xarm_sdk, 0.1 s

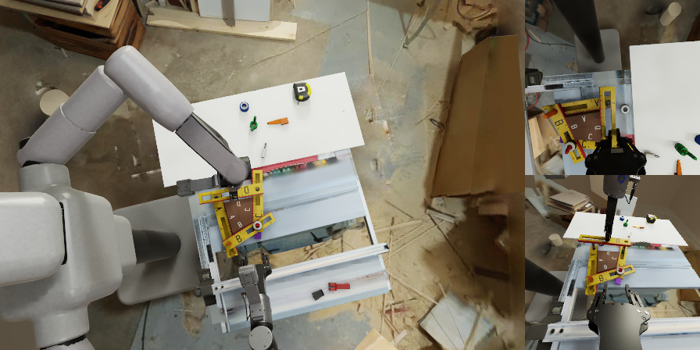R 424 -124 105, 8 79 -61, 100 -5 7, 41. L 400 92 74, -9 1 -100, 6 100 1, 10. Camera 460 -84 1135, 4 18 -98, 97 -23 0
right.set_servo_cartesian([424.3, -124.4, 105.2, 173.3, -51.9, 92.7])
right.set_gripper_position(495)
left.set_servo_cartesian([400.0, 92.3, 74.3, 179.6, -5.2, 176.7])
left.set_gripper_position(127)

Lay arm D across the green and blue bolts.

right.set_servo_cartesian([424.3, -124.3, 105.3, 173.3, -51.9, 92.7])
right.set_gripper_position(497)
left.set_servo_cartesian([400.2, 92.5, 64.3, 179.9, -4.8, 176.8])
left.set_gripper_position(0)
